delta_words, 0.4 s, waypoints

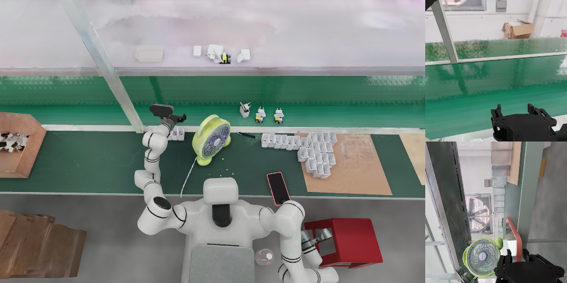R 325 1128 266, -38 1 92, 1 100 -1, 29. L -188 995 684, 13 62 78, 99 0 -17, 62. Camera 1133, -1 88 47, 100 1 0

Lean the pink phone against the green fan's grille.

R left 4 down 1 away 9 tipaway 1 close 29
